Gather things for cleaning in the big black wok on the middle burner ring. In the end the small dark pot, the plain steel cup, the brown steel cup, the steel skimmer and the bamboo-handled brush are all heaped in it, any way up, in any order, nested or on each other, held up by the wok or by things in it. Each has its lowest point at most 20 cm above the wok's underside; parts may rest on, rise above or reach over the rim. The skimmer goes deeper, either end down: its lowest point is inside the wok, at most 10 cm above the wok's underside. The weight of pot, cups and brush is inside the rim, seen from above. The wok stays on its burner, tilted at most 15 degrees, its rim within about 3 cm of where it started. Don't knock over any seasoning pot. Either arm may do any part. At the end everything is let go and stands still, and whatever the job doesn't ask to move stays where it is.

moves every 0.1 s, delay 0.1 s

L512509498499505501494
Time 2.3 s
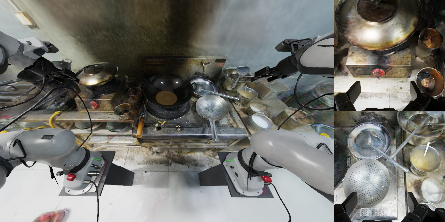C550 R633576369499586551600502498089e615534218 L366580370500588547600500500088e383533220

L523518497499510503494
L542532495498517505485
L557541493498523506491
L566546492498526507484
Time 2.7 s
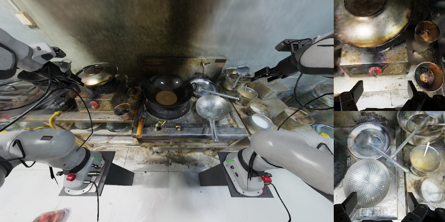C550 R633576369499586551600502498089e615534218 L374588368502590543599504487073e380533220

L569548492499528507492
L570548492499528507483
L569548492499529507488
L567549492498530507482
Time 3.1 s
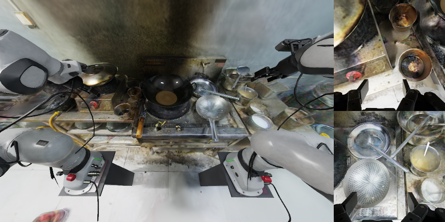C550 R633576369499586551600502498089e615534218 L394603365506592539591511460058e371531223

L566550493496531507489
L563552495496528506489
L562554496496525506500
L554554497496523506500
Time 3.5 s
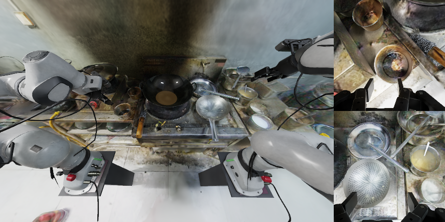C550 R633576369499586551600502498089e615534218 L412617362509593534575516436045e365523233

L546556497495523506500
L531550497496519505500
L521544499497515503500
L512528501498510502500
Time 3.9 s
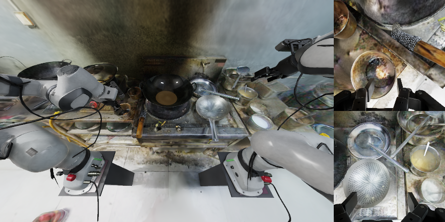C550 R633576369499586551600502498089e615534218 L422631361510595529561517422045e368513250

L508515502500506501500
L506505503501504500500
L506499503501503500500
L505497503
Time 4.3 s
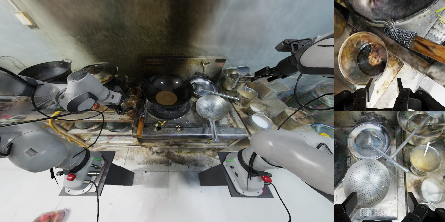C550 R633576369499586551600502498089e615534218 L422636360509596527557517420045e371509257

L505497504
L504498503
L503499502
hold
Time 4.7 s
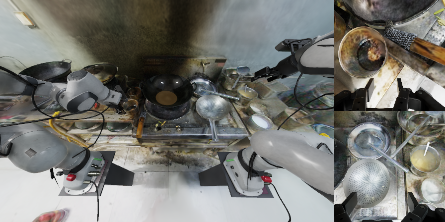C550 R633576369499586551600502498089e615534218 L424635361510596527556517419045e370509257

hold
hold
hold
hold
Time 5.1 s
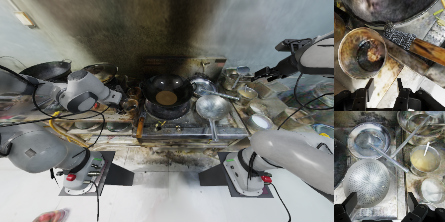C550 R633576369499586551600502498089e615534218 L424635361510596527556517419045e371509258

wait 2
L510503510
L520507521
L529511530
L534515534
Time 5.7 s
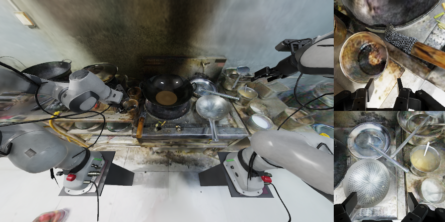C550 R633576369499586551600502498089e615534218 L427635365511595529555518419045e374508264

L529525528498498501495
L521534521498498501495
L512538513498498501492
L507538508
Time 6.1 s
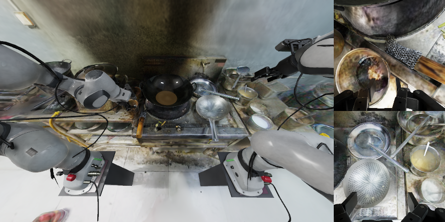C550 R633576369499586551600502498089e615534218 L434642372511595528554518418040e382505279

L504529505499497500494
L503521503499497499500
L503511502500497499465
L503505501500497499467
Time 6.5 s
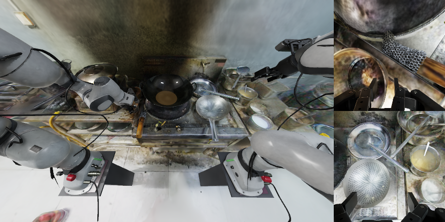C550 R633576369499586551600502498089e615534218 L435650373510596527554517418032e387506289

L502501501500497500469
L502499500501498500479
L501499500501498500488
L501499500500498500495
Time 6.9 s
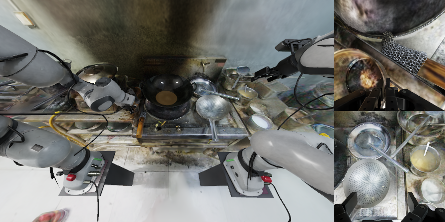C550 R633576369499586551600502498089e615534218 L435651373510596527555517418006e388506290

L502481502500498499495
L504463505500499499495
L509437509502501500495
L512415511503503501495
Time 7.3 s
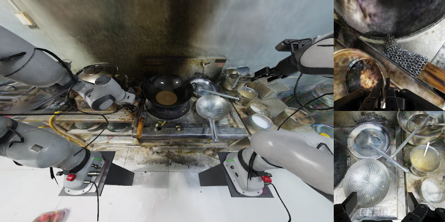C550 R633576369499586551600502498089e615534218 L437646375511596527557516420006e387506286

L515407512505504502495
L516408510505504501495
L516427507504504501495
L517445505502504501495
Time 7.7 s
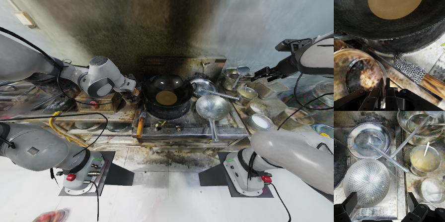C550 R633576369499586551600502498089e615534218 L443621381510594534555523420006e381505273

L511468500500504501495
L507484497498503501495
L502493494498503501495
L500496493498503501495
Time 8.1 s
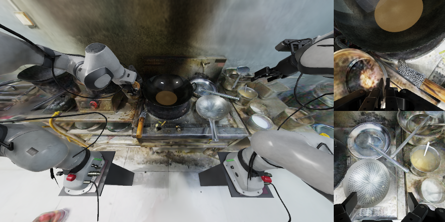C550 R633576369499586551600502498089e615534218 L446613383511593535554524420006e380506270

L500497493498502501495
L500497493498502501495
L501496494
L501495496
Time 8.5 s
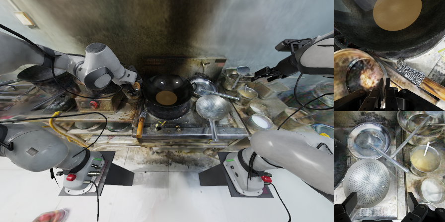C550 R633576369499586551600502498089e615534218 L446614382510594534553524419006e380506269

L500495498
L499497499
L498499499
hold
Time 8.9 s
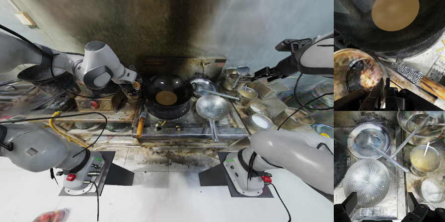C550 R633576369499586551600502498089e615534218 L446612381510594534553524418006e379506268

hold
hold
hold
hold
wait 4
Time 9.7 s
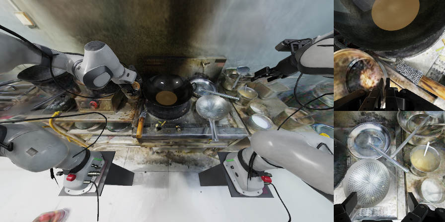C550 R633576369499586551600502498089e615534218 L446613381510594533553523418006e379506268

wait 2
L516491506501503500495
L531483511503506500495
L554482525505511501495
L571487537506514502495
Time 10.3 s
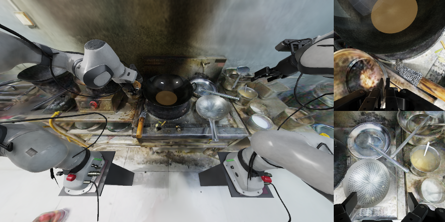C550 R633576369499586551600502498089e615534218 L451609382512593535549525417006e381506271

L580506550506515504495
L584524560505515503495
L582540567505514502495
L580550571504513501495
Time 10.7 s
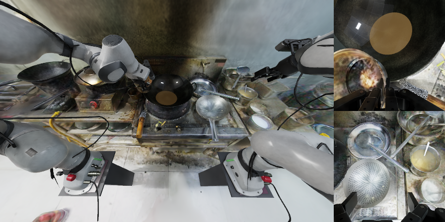C550 R633576369499586551600502498089e615534218 L471609393514590540533534412006e389507286

L578555572504513500495
L578557570504513500495
L574558566505513499495
L571559562505513499495
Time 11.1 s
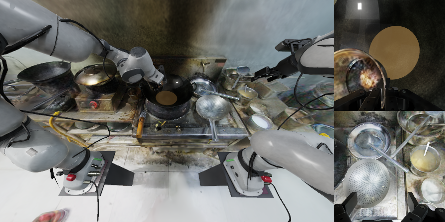C550 R633576369499586551600502498089e615534218 L490623410517589542518539410006e401514311

L560557552505511499495
L550554544505508499495
L538551535504505498495
L530549528502502497495
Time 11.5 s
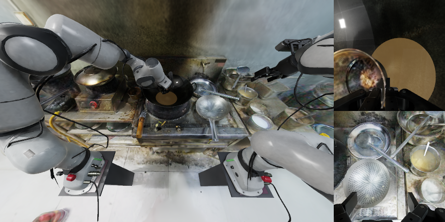C550 R633576369499586551600502498089e615534218 L503640421521588543507543410006e411527327

L522541520502500497495
L517535515501499497495
L513524511501499497495
L511515509501499497495
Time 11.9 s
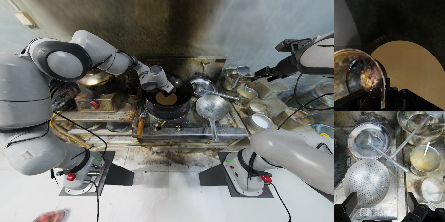C550 R633576369499586551600502498089e615534218 L506648424521588543506542410006e416533332

L509509508502499497524
L508507507502499497524
L507492500501499497523
L506479493501499497514
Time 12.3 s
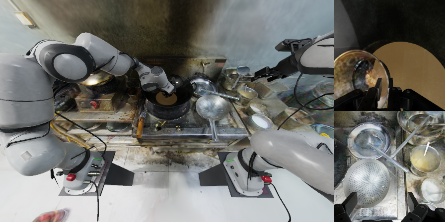C550 R633576369499586551600502498089e615534218 L507648425522587544507544410025e416534332

L495469488499498498506
L484461482498497499500
L458461479495495501500
L436464477493493503500
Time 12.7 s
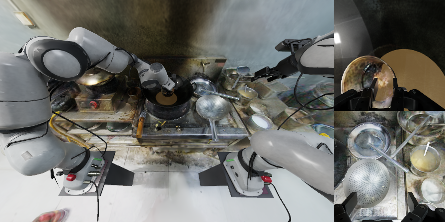C550 R633576369499586551600502498089e615534218 L507637424524586545510544411031e412529329

L418466476491493505506
L409467474490492505506
L406468471489492506508
L406469469489492506500
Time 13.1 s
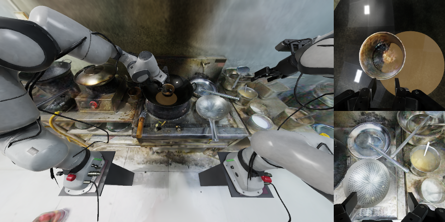C550 R633576369499586551600502498089e615534218 L485625423518590541517538409037e402518320

L407472469490493506505
L408475469491494505500
L410485472491494505500
L411494474491494505500
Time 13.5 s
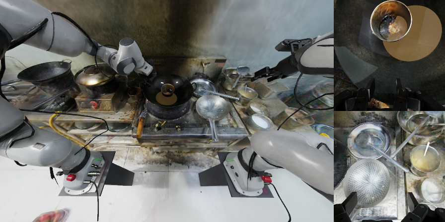C550 R633576369499586551600502498089e615534218 L459616420512593534523531408043e393510307

L422512479491494504500
L433527484492494504500
L448544488492494503500
L460556491491494503500
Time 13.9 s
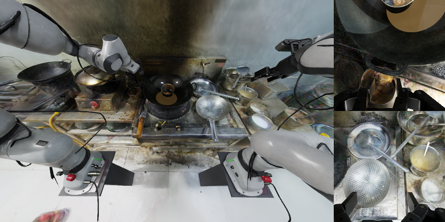C550 R633576369499586551600502498089e615534218 L437619417506596529530526408043e389508301

L475554495493496502500
L486551499495497501500
L495536501497498500500
L499523501
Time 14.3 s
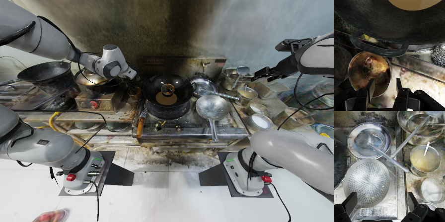C550 R633576369499586551600502498089e615534218 L431632416503597523532520408043e388509306

L500513502
L500507502
L499506502
L500506502
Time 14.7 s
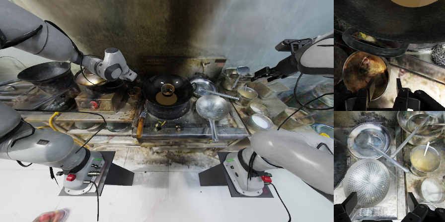C550 R633576369499586551600502498089e615534218 L430634416503597523533520408043e389510308

L500505501
L501504501
L502502500
hold
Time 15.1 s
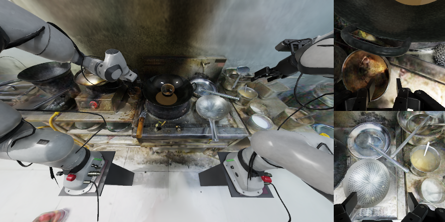C550 R633576369499586551600502498089e615534218 L430636416503597522533520408043e389510309

L502499500
hold
hold
hold
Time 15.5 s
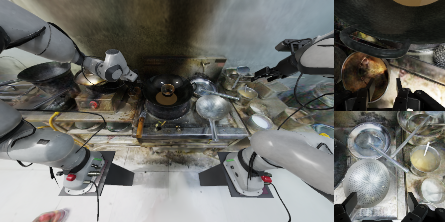C550 R633576369499586551600502498089e615534218 L431635416503597523533520408043e389511310

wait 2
L497514502501501498500
L495529505502501495500
L494540505502502495493
L493547502502502495493
L495539500501502497494
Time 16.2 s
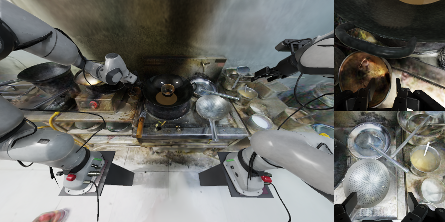C550 R633576369499586551600502498089e615534218 L430644418508597524535520408035e388513315

L496529499
L497515500501503500465
L497506500501502501466
L497501500501502501469
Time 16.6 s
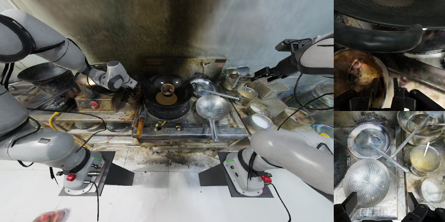C550 R633576369499586551600502498089e615534218 L430651418510597524534520408023e388515320

L496500500501501501478
L497499500501501501487
L497499500501501501495
L492485493501501500495
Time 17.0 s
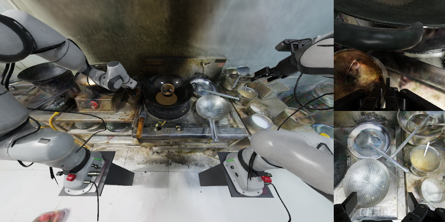C550 R633576369499586551600502498089e615534218 L429651418509597525534520408007e388515320

L486472487501501500495
L482448479500501499495
L479427470499501498495
L484412464496501498495
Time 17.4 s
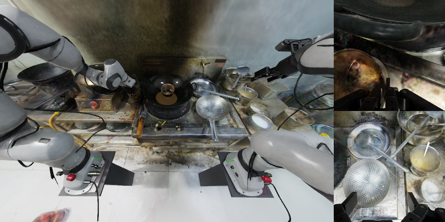C550 R633576369499586551600502498089e615534218 L427643418512596525534520408006e387512312

L490405460495502497495
L503406459494503496495
L512411459494503494495
L529425461494503493495
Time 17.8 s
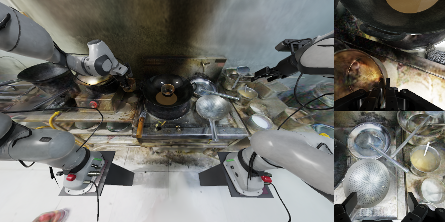C550 R633576369499586551600502498089e615534218 L425616410515597521534515407006e387506292

L544436463493503492495
L556453466493504492495
L562465469492503492495
L556477474493502492495
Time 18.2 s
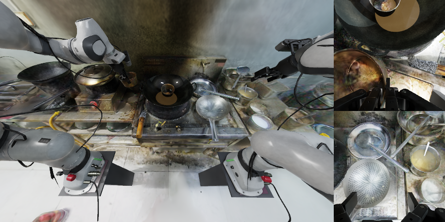C550 R633576369499586551600502498089e615534218 L440599400523596516532508405006e387505280

L549484478493501493495
L531489485494500495495
L518493490495499497495
L511495493496499498495
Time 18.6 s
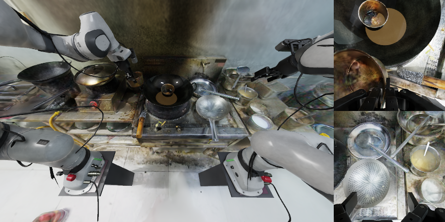C550 R633576369499586551600502498089e615534218 L448597397526596514531505405006e387505280

L508496494496499498495
L508496494496499498495
L508496494496500498495
L507496496497500498495
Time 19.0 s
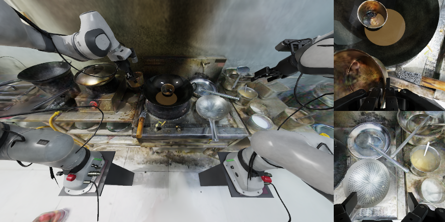C550 R633576369499586551600502498089e615534218 L449596396527596512531503405006e387505280

L505498498
L502499500
hold
hold
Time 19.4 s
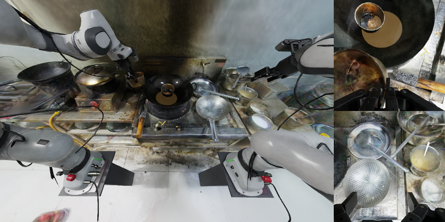C550 R633576369499586551600502498089e615534218 L450596395528595510531501405006e388505280

hold
hold
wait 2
L518498496500501499495
L535497493499501498495
